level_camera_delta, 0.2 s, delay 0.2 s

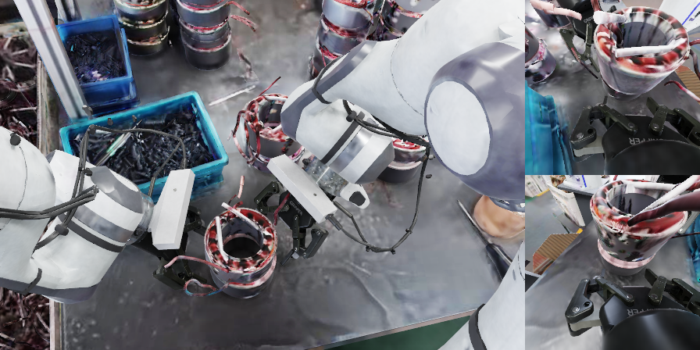R 44 854 370, -55 70 -45, -63 1 78, 88. L -65 852 342, 66 75 -7, -10 0 -100, 88. Camera 884, 4 85 52, 100 -4 0

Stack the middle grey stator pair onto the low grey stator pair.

R489500492501500500500 L518502499500500500500
